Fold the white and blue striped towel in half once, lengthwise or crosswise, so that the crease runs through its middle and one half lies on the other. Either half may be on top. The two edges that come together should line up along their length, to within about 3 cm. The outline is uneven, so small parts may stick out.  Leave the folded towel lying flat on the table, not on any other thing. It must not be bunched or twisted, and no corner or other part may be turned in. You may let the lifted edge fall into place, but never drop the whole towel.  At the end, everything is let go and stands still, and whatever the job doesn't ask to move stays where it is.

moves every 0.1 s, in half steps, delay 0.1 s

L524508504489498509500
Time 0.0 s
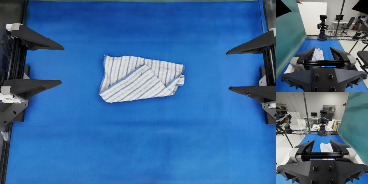C578 R542599282400504499499497600066 L459599285599511501501496400066

L548518507481494518500
L568520510473492524492
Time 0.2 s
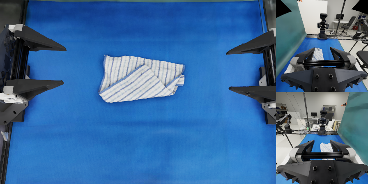C578 R542599282400504499499497600066 L462601285599517501503490400066

L575518512468490525492
L579520513468488525491
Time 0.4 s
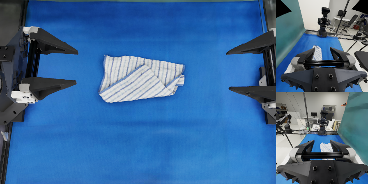C578 R542599282400504499499497600066 L469604285597526501506481402059

L580520518468486525494
L554508515479490515500
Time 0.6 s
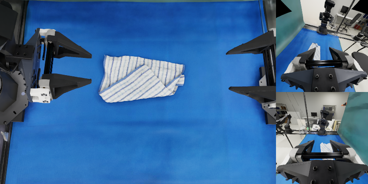C578 R542599282400504499499497600066 L475608286594534501512473405054

L554508515481488516495
L564512517476486518500
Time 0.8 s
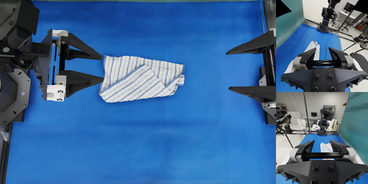C578 R542599282400504499499497600066 L479610286592540502516467407052

L550504516484488512500
L552508516484488512495
